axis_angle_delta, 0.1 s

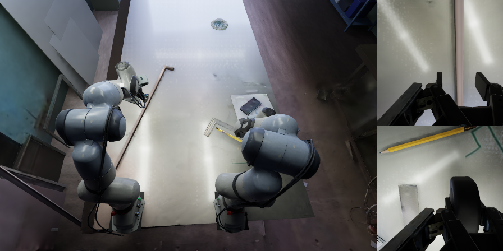R 342 -433 78, 0 0 -100, -86 51 0, 33. L 603 253 162, 12 -7 -99, 37 93 -2, 50. Camera -190 -29 1216, 50 -2 -87, -1 -100 2

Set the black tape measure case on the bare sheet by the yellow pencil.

right position: -2.1 -0.4 -2.0; rotation: 0.05 -0.26 0.96 0.8; gripper: 0.0
left position: -0.9 0.6 1.1; rotation: 0.80 0.29 0.52 1.9
